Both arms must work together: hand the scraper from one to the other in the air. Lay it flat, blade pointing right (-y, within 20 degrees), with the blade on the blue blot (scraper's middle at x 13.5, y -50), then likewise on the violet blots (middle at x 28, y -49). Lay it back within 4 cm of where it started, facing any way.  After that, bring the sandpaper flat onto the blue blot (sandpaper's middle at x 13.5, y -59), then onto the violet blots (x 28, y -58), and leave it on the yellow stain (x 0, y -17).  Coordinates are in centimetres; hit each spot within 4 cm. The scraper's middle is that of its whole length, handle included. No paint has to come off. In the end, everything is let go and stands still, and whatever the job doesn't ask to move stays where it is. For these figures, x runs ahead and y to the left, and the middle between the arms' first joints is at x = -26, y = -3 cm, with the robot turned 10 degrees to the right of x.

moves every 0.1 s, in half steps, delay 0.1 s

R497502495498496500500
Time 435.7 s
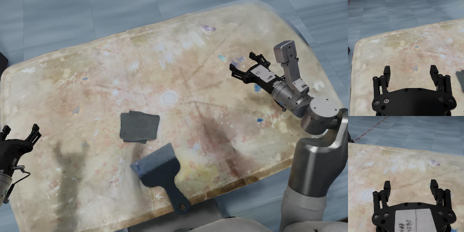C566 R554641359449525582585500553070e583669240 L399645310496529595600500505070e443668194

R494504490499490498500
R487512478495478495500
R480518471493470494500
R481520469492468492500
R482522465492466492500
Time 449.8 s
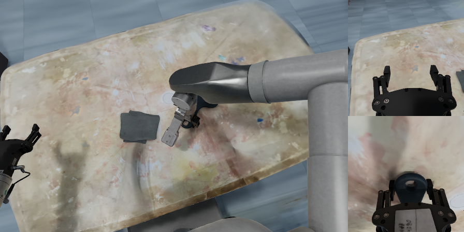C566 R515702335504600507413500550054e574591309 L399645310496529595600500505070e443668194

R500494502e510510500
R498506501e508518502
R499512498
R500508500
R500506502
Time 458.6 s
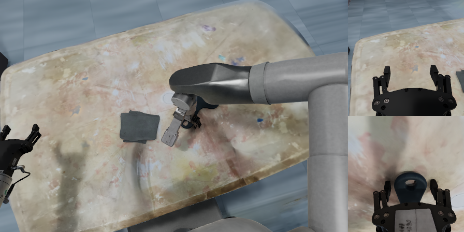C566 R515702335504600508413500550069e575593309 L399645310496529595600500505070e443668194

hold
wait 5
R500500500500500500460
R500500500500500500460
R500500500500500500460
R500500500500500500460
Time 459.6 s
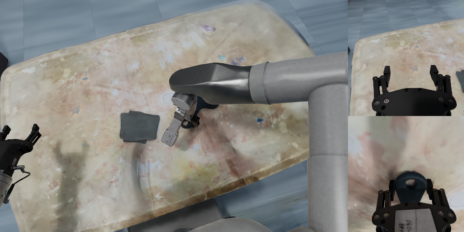C566 R515702336504600508413500550054e575592309 L399645310496529595600500505070e443668194

R500500500500500500460
R500500500500500500460
R500496500
R500492500
R500486500
R500484500
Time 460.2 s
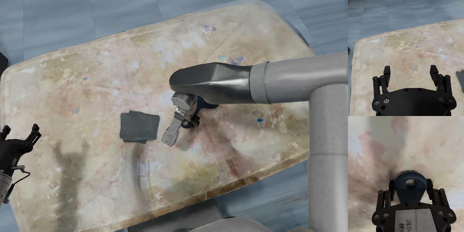C566 R515701336504600508413500550054e576592309 L399645310496529595600500505070e443668194

R498496500
R498508500
R500510500
R500508500
R500506502
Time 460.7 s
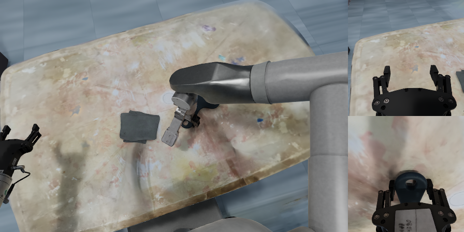C566 R515701335504600508413500550054e576592309 L399645310496529595600500505070e443668194

R498504500500500500516
R498502500500500500516
R498502500500500500513
hold
hold
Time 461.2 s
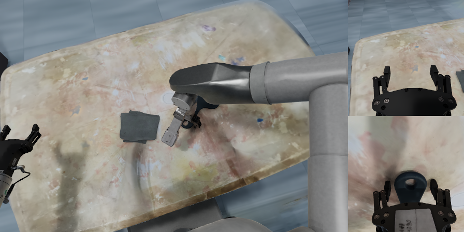C566 R515702335504600508413500550069e576592309 L399645310496529595600500505070e443668194

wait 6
R500494500 L508502502
R500488500 L517506504498502500500
R502472500498502501500 L539512507498506500500
R503460503 L555518511496508499500
R506452508495506503500 L565522514496510499500
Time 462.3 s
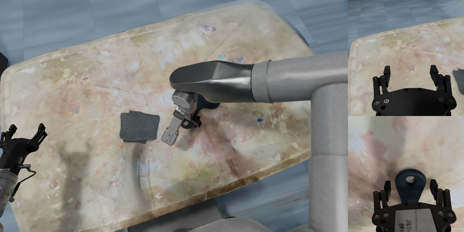C566 R515699335504600507414500551069e577591309 L404647311498530595600500502070e444668194

R511450507493508504500 L569522514496512501500
R519450515492508506500 L569524514496510501500
R522452520490508506500 L569522514496510499500
R527456525492508506500 L571522513496512499500
R529460525492508506500 L569522513496510501500
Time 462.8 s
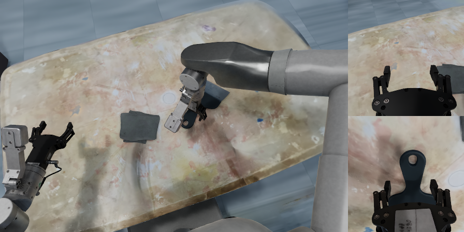C566 R520686339500600499417500556069e584586307 L422653316507535594600500492070e449669192

R535464525492510506500 L570522515496510499500
R534466529492510508500 L572522515496512499500
R537468527492510508500e519480488 L569524513496510501500
R538470530492510506500e515476489 L569524513496510499500
R543472533495508505500 L571522513496512499500e499500498
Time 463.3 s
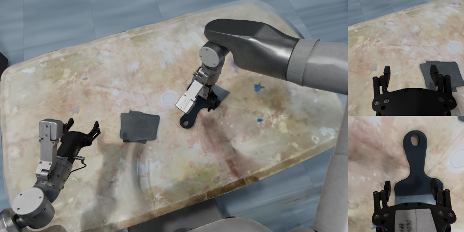C566 R527679344493599491422500562069e590584304 L438658319514538591599500485070e451669192

R544474531492508506500 L569524514496510501500e494500499
R542478529492510506500 L569526514496510501500
R540478532492510506500 L569526513496512501500
R539482528492508506500 L569524514496512501500
R539484528494508507500e503494497 L568522516496510501500
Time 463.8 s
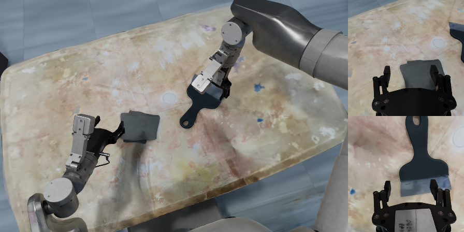C566 R537673352487598485426500568069e593583303 L455665322522541588597500475070e452669192

R528488519495506505500e499492498 L569522514496510499500
R523492516498504501500 L569522514496510499500
R507496506 L569524514498510501500e494502515
L569522514498512501500e491502519
L567526514495512503500
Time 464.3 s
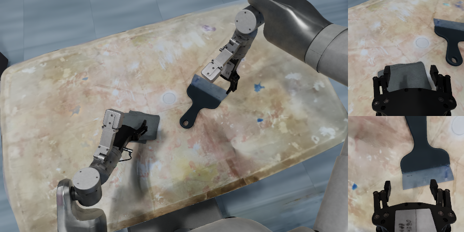C566 R543671356483597483429500571069e594583302 L474671326530545584594500466070e454670197

L566524516496510501500
L569524514496510501500
L567524514498510501500
Re496490499 L569524514498510501500e495500528
Re496490499 L567526514496510501500e493500531
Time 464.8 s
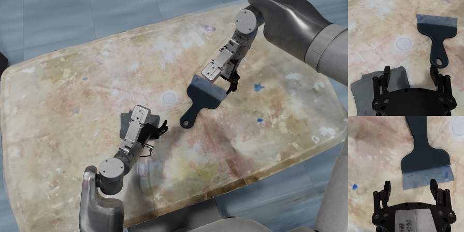C566 R543671355483597483429500570069e594583302 L489677330536548580591500459070e456670202

L565530514495512503500
L565530514498510501500
L562526515498510501500
L553526511498510501500e496498532
L539518509498506501500e488498526
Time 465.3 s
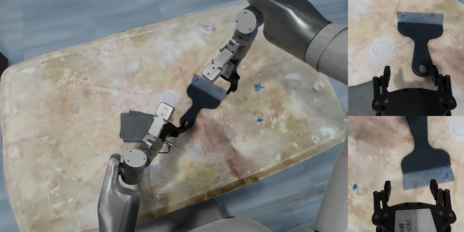C566 R543671355483597483429500570069e593582302 L505685333543551575587500451070e457670209

L527520507497506503500
L523518506
L521514505
L519512505500504500500
L516510504e482496516
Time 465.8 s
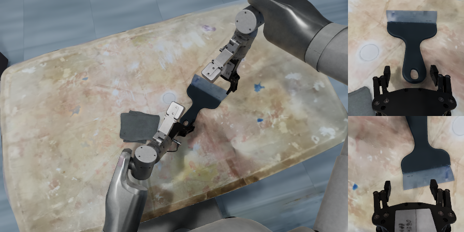C566 R543671355483597483429500570069e593582302 L512689334545552572585500447070e455670213

L510508502e477496517
L505510503499502504500
L508510502
L510510502500502502500
L508506502
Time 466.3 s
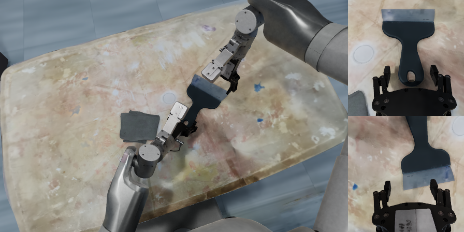C566 R543671355483597483429500570069e593582302 L514692335546553572584500446070e453670215

Le486498509
Le486498507
hold
hold
hold
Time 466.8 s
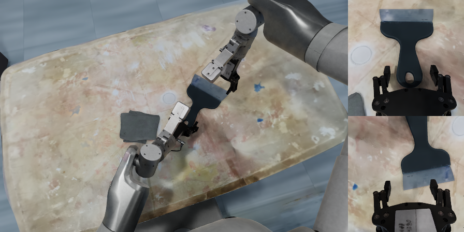C566 R543671355483597483429500570069e593582302 L515692335546553571584501446070e452669216

hold
hold
L500506500
L501512502
L503526505
L504536507500498500500
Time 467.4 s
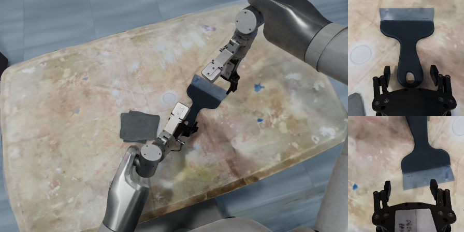C566 R543671355483597483429500570069e593582302 L515694336546553571584501446070e452669217

L506534508
L509530506e491496512
L507520504e485496513
L499512504
L500504502500500500460
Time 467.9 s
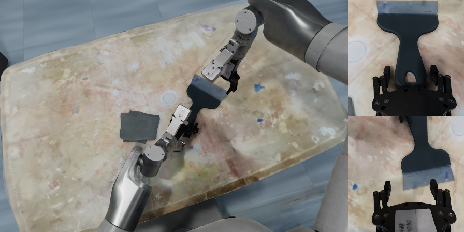C566 R543671355483597483429500570069e593582302 L516701337545553572584500446070e451669218

L500502500500500500460
L500500500500500500460
L500500500500500500460
L500500500500500500460
L500500500500500500460
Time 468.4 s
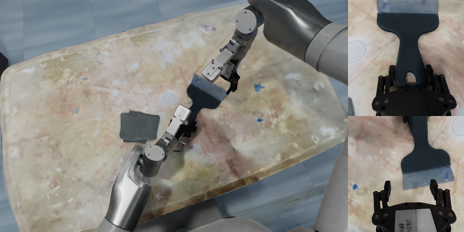C566 R543671355483597483429500570069e593582302 L516701337545553572584500446054e451669218

R491498494497502503500 L500494500
R480498487495502505500 L498488500
R465500475490504508500 L491470494500506500490
R449500463487504513500 L484452490500512500490e454490512
R442500459484504515500 L468442486502516499490e434486511
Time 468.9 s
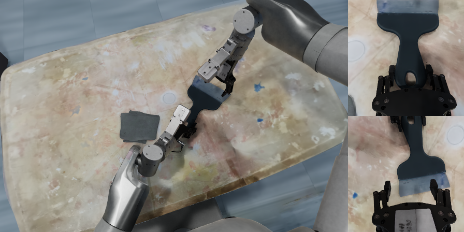C566 R537670352477595478431500572069e592583303 L515698335548554569583499444054e448668218

R440502459484506515500 L458444480504520501490
R444504460484504515500 L452454476503520503490
R449506465487504513500 L454458479504516501490
R464506477491504510500 L464470485502512500490
R470506478492502508500 L472476489502510500490
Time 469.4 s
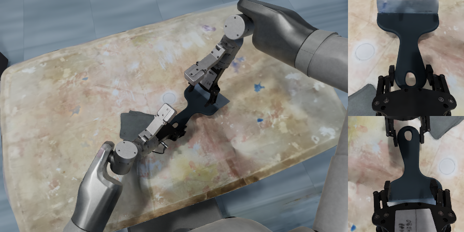C566 R522670342463587468434500575069e591586304 L505687329559554560571500430054e431663219

R474506481492502506500 L478476489502508500490
R477506484495502505500 L480478491502508500490
R479504485495502505500 L483482492502506499490
R482504488495502505500e491496502 L484484496502504499490
R488506491e491494502 L491488496
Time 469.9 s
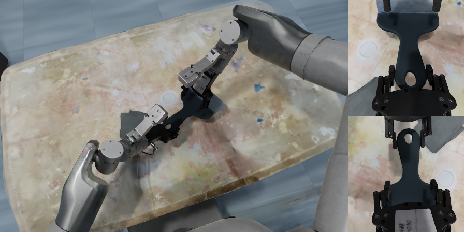C566 R516671339458583464435500576069e591587305 L501684326563553557567500426054e425661218

R493506494498500501500 L493488496502504500490
R492504492 L493488496
R490506491497500503500 L493488496502504500490
R490504491 L495488497
R493504494 L496490499
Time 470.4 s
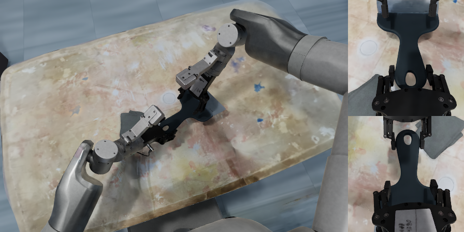C566 R514672337455581463436500577069e589587305 L498682325564554555565500424054e422659218

R497502497 L500492500
L502494500
L502494500
L502494500
L502494500
L500496500
hold
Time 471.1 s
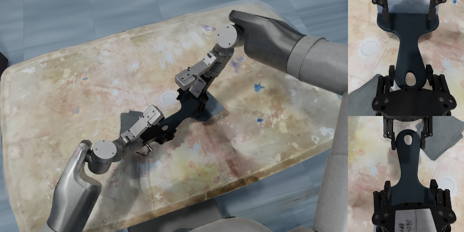C566 R513672337455581463436500577069e589588305 L498682325564553555565501424054e422659218

hold
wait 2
R497506497
R493512494
R488524489498502500500
R487530487
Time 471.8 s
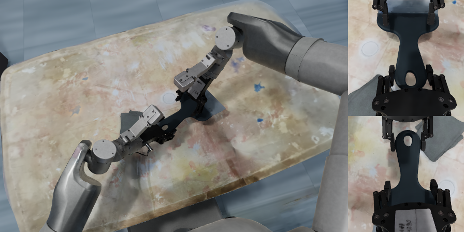C566 R512674336455581463436500577069e589588305 L498681325564553555565501424054e422659218

R487530485
R491524487
R494518490
R496516493
R495514495
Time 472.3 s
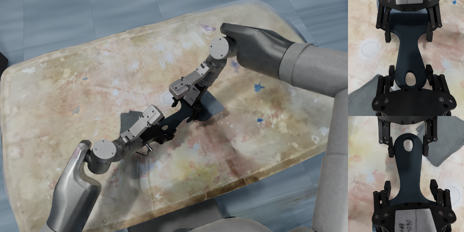C566 R509679333455581462437500577069e587591306 L498681325564553555565501424054e422659218

R495514495
R497510495
R499510496
R497510497
R499508498500500500460
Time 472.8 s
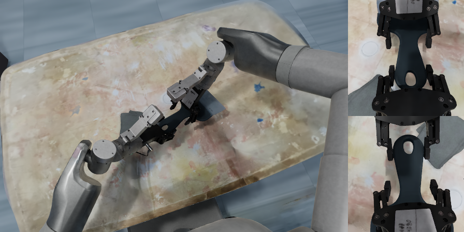C566 R507682332455581462437500577069e586592307 L498681325564553555565501424054e422659218

R500504498500500500460
R502502500500500500460
R502502500500500500460
R504502501500500500460
R503500503502500500460
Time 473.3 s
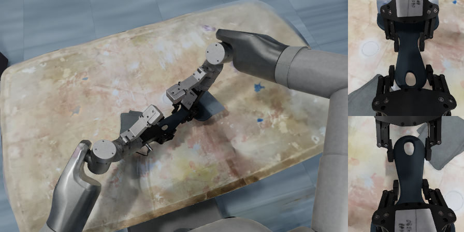C566 R507683332455581462436501577041e586592307 L498681325564553555565501424054e422659217

hold
hold
hold
hold
L500500500498500500516
L500500500498500500516
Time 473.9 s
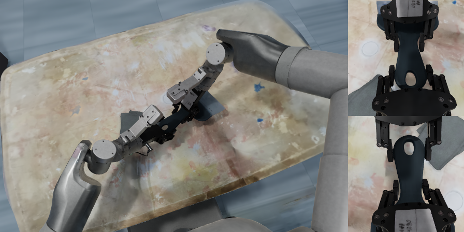C566 R507683332455581462436500577041e586592307 L498681325565553555564500424055e422659218

L500500502500500500514
R496498499
R496498499
R496498499
hold
R504500501 L495498497
R509500504 L489494493
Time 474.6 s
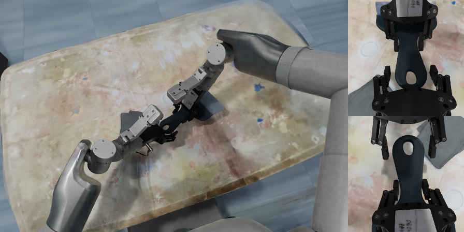C566 R507683332455581463437500577041e587592307 L498681325565553555564500423069e421659217

R523502514 L476484482
R534504521 L465478473
R545508525499504498490 L453476474
R549508526499506498490 L444476474
R551510527500508500490 L437480479500496500500
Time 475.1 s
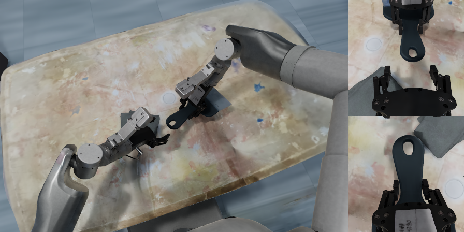C566 R516683337454581463438500578041e589593306 L489675319565553554564500423069e416656211

R552510525500508500490 L435482480502492500500
R555512521498508500490 L432484482502488499500
R553512521498510500490 L432484482500486498500
R553514521500510498490 L432486484500486498500
R553514521500508498490 L434484484502486499500
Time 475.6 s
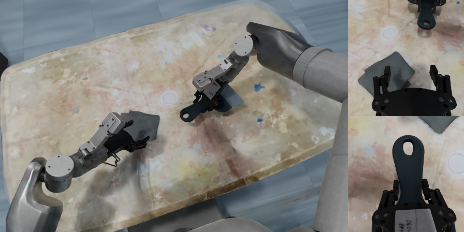C566 R527685343451581467444500583041e594595304 L474670316561551561571500429069e410651201

R553514521500508500490e521520491 L431486486502486500500
R555516519498510500490e521520491 L431486486500486500500
R553516519498510500490 L431486486500486498500e500490457
R551516518500508500490 L433486486502486499500e504492458
R552518517500508500490 L433488486502486499500
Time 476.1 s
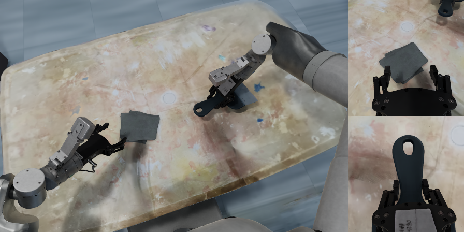C566 R540688349449581471450500587041e598598302 L456666313553549569579500439069e408647190

R554520517498508500490 L433488486502486499500
R552522517499508498490 L431488487502486500500
R552524517500510498490 L433486486500486500500
R550526514500510500490 L433486488500486498500
R550528514498508500490 L433488488502486499500
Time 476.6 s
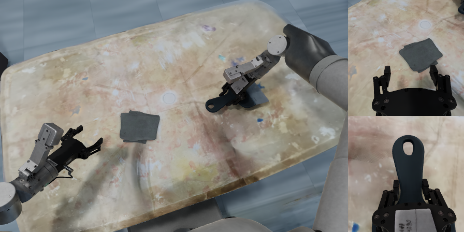C566 R552693353447581475457500590041e599602301 L439661310545546576586500450069e408644181

R542530512498506500490 L431490487502486500500
R535534510500506498490 L431490487502486500500
R522534503 L431488487502486499500
R512528501 L431488487500486498500
R502520500 L431488489502486499500
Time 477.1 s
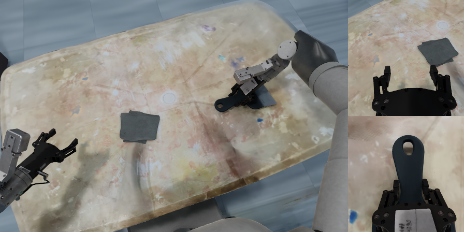C566 R561700356446581478461500592041e598609302 L420657307534544583592501462069e410642175

R502514499 L432488490502486499500e512508493
R500508498498500500530 L437488489502486499500e512508495
R500506498498500500530 L442488492502488499500
R499506496500498500526 L458494494500492498500
R499508496500498500508 L466496494500494498500
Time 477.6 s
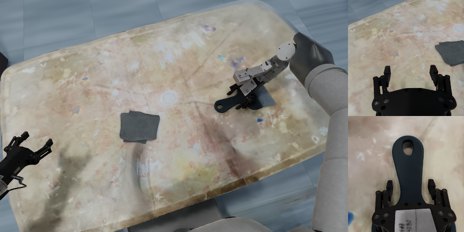C566 R562702357446581478462500592065e596611302 L405654306526542587596500471069e411643173

R501510496 L472496495500494500500
R501510496 L474496496
R501508496 L481496495500496500500
R501508496 L483498496
R501510496 L486500497500496500500
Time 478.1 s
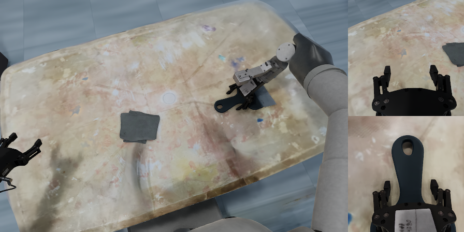C566 R561702357446581478461499592070e596612302 L399653305522541588597500476069e411643173

R501510494 L488500497
R501510494 L488498497
R501510494 L486498497500498498500
R501510494 L490498500
R502510492
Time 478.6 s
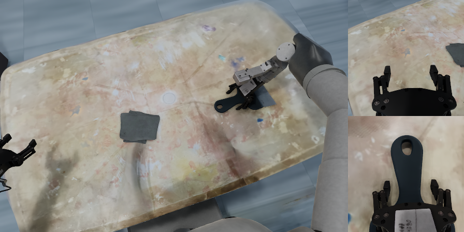C566 R561702357445581478461499592071e595612302 L396652304520541589598500478069e411643173

R502510492
R502510492
R502510492
R502510492
R502510492
R502510492
R502510492
R502510492
R502510492
R502504492
R502498492
R500486492502500492500
R499472498506500485500
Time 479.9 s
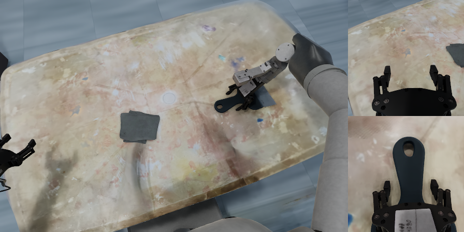C566 R561702356448583478462500592070e597608302 L395652304520541589598500478069e411643173

R487468493510498478500
R478474490513498470500
R471480485514496468500
R467486484514496468500
R467494482514496468500e505484495
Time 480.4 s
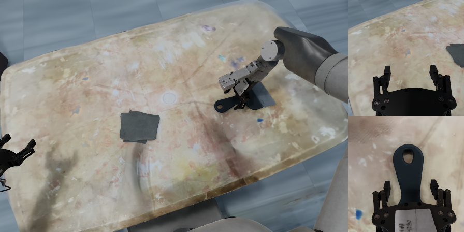C566 R558697355470594487462500592070e602595300 L395652304520541589598500478069e411643173

R465500481514496466500e498498501
R462508480513496470500
R465516481512494468500
R476520488511496472500
R486526490510496478500e472516516
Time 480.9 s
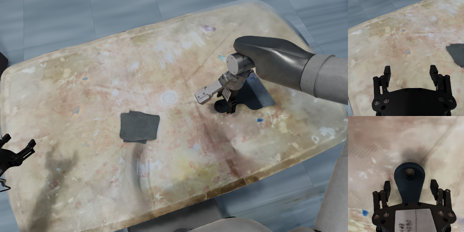C566 R550699352502600501460500592070e598592302 L395652304520541589598500478069e411643173

R496522493505498487500e488522507
R495518488
R501508496499500498460
R502504499500500498460
R500502500500500498460
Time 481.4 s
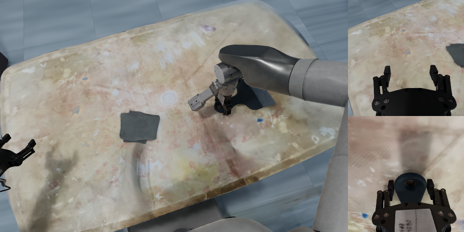C566 R549702351507600503459500591056e595594304 L395652304520541589598500478069e411643173

R500502498500500498460
R502502499500500498460
R502502499500500500460
R502496500
R500490500
R493478511500496500490
